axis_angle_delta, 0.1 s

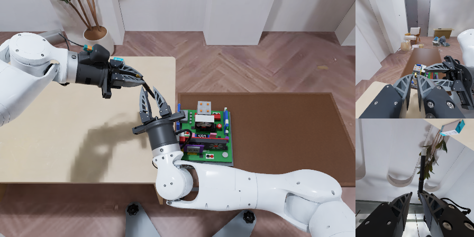R 476 165 287, 91 32 26, -23 92 -32, 24. L 508 198 309, 24 -86 -46, -97 -24 -5, 11. Camera 85 64 814, 51 3 -86, 5 -100 0

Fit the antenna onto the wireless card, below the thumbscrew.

right position: 0.0 0.0 0.0; gripper: 2.4
left position: 0.0 -0.6 0.3; rotation: -0.71 0.71 0.02 1.4; gripper: 0.0
